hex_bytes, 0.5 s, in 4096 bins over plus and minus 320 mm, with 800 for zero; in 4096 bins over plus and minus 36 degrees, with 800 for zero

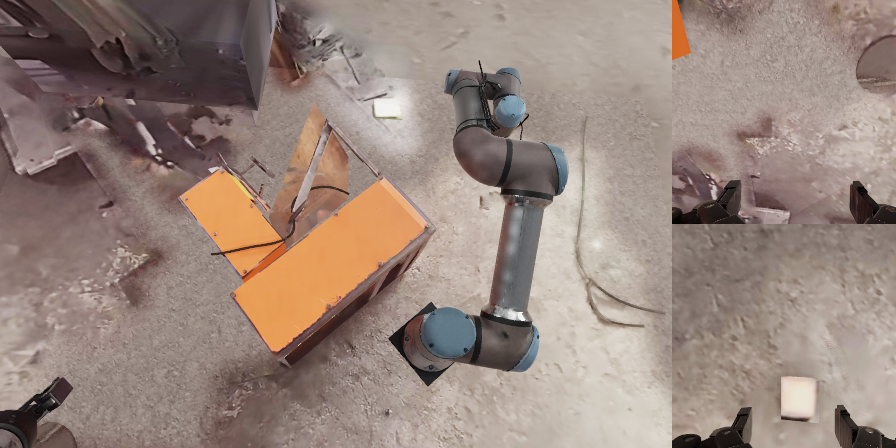R 494 1345 761, 0 100 0, 98 0 19, 68. L -520 826 -1, -30 87 40, -79 1 -61, 87. Camera 1397, 0 93 37, 100 0 0

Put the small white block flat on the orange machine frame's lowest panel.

7FC7FF861800800800AE6800800800800800800015
